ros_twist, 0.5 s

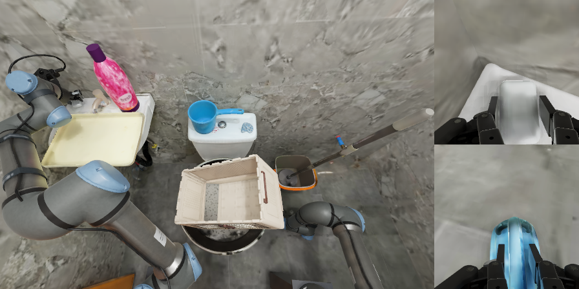R 471 -705 59, 29 -69 -67, -92 -39 0, 27. L 752 817 906, 50 27 -82, 48 -88 0, 44. Camera 190 59 1538, 49 6 -87, 7 -100 -3

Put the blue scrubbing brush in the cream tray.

right_twist: {linear: {x: 0.001, y: 0.001, z: 0.005}, angular: {x: 0.00, y: 0.00, z: 0.00}}
right_gripper: {position: 0.000}
left_twist: {linear: {x: -0.003, y: 0.000, z: 0.003}, angular: {x: 0.00, y: 0.00, z: 0.00}}
left_gripper: {position: 0.062}
